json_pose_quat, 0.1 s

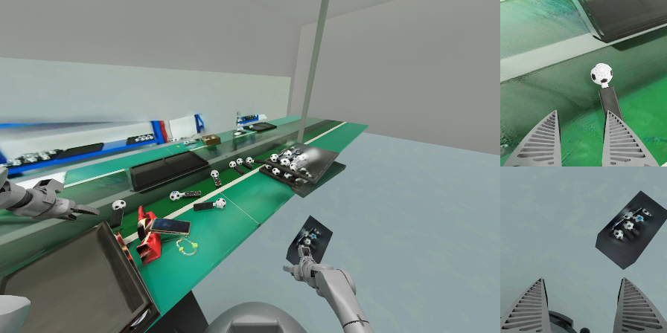R 424 -223 -233, 48 1 -87, 0 -100 -1, 119. L 490 781 105, 48 16 -86, 33 -94 1, 75. Base. Camera 44 23 621, 87 0 -50, 0 -100 0
{"right": {"position": [0.424, -0.223, -0.233], "rotation": [0.006, -0.968, 0.001, -0.250], "gripper": 0.119}, "left": {"position": [0.490, 0.781, 0.105], "rotation": [0.037, -0.951, -0.163, -0.261], "gripper": 0.075}, "base": [0.000, 0.000, 0.000]}

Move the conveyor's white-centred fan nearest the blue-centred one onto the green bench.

{"left": {"position": [0.490, 0.782, 0.106], "gripper": 0.076}, "base": [0.008, -0.006, 0.000]}
